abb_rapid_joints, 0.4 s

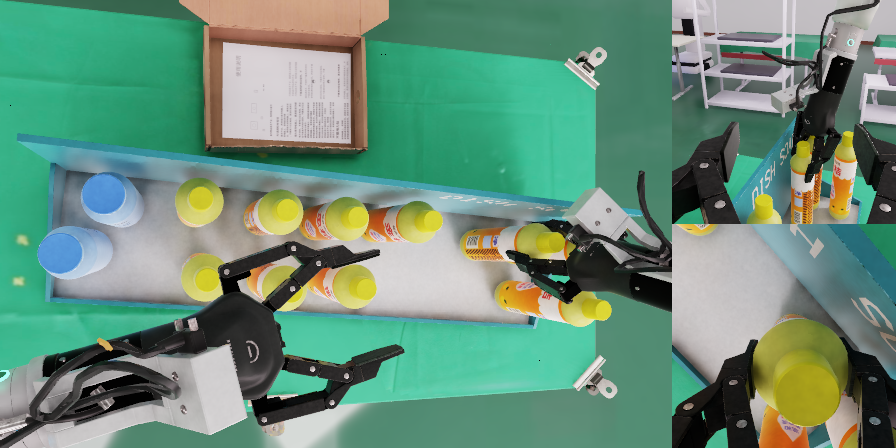R joints 124 -40 -118 77 -75 -46 68, 451 -284 188, 22 20 -96, 68 -74 0, 51. L joints -72 42 47 -54 25 80 17, 411 22 448, 22 -98 0, -98 -22 0, 75. Camera 464 180 889, 2 -26 -96, -3 -96 26
T_ROB_R: MoveAbsJ [123.5,-40.3,-118.0,77.5,-74.8,-46.3,68.4], vmax, fine, tool0;
T_ROB_R: g_MoveTo 50.9;
T_ROB_L: MoveAbsJ [-72.2,42.5,47.4,-53.6,24.8,80.1,17.4], vmax, fine, tool0;
T_ROB_L: g_MoveTo 75.2;

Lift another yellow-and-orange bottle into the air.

T_ROB_R: MoveAbsJ [125.9,-39.2,-118.2,79.5,-75.3,-47.8,70.2], vmax, fine, tool0;
T_ROB_R: g_MoveTo 65.0;
T_ROB_L: g_MoveTo 76.0;
